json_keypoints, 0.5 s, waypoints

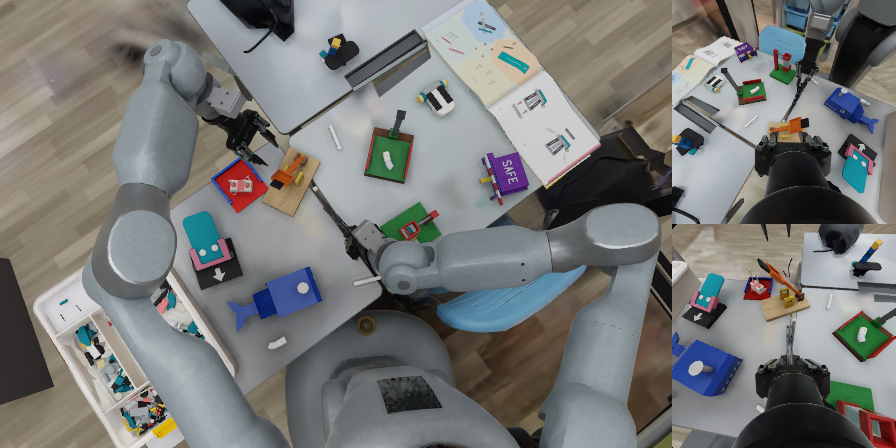R 400 40 46, 39 29 -87, 61 -80 0, 15. L 569 200 180, -27 -40 -88, -85 53 2, 47. Camera 257 85 1165, 14 -2 -99, -10 -100 0
{"right": {"points": [353.9, 5.5, 151.2, 389.9, 54.2, 46.1, 410.9, 26.6, 46.2]}, "left": {"points": [600.9, 247.9, 285.2, 540.0, 217.4, 180.8, 597.3, 181.9, 179.5]}}

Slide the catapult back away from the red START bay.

{"right": {"points": [353.9, 5.4, 151.1, 394.4, 48.3, 46.1, 406.5, 32.4, 46.1]}, "left": {"points": [608.3, 250.6, 184.1, 548.4, 217.8, 79.7, 607.1, 182.1, 79.8]}}
